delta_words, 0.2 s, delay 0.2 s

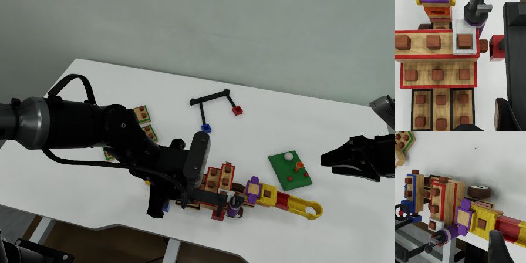R 262 418 218, -59 76 26, 78 62 -8, 36. L -16 454 173, 48 87 -12, -23 -1 -97, 21. Camera 643, 0 82 57, 100 0 0

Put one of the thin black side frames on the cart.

R right 0 tipaway 0 close 1 L right 3 up 2 away 3 tipaway 0 close 21
